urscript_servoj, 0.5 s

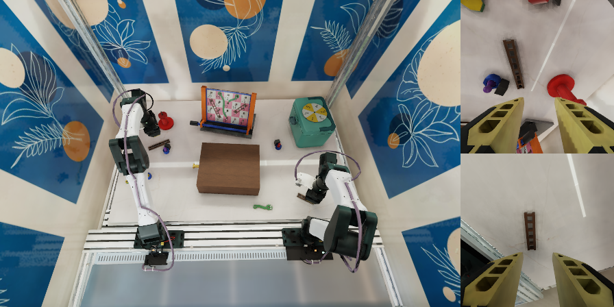R joints -14 69 38 -56 1 -74, 168 -350 58, 3 -2 -100, 86 -51 4, 40. L joints 10 136 126 -67 5 -102, 508 376 92, 22 -3 -97, 90 39 19, 43. Camera -146 7 973, 50 0 -87, -2 -100 -1
servoj([-0.2465, 1.2020, 0.6588, -0.9788, 0.0122, -1.2960]) # right
rq_move(144) # right
servoj([0.1748, 2.3746, 2.1963, -1.1701, 0.0791, -1.7821]) # left
rq_move(136) # left

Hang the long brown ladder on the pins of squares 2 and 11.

servoj([-0.2495, 1.1996, 0.6479, -1.0111, 0.0030, -1.3011]) # right
rq_move(145) # right
servoj([0.2088, 2.4173, 2.1799, -1.2540, 0.0408, -1.7754]) # left
rq_move(137) # left
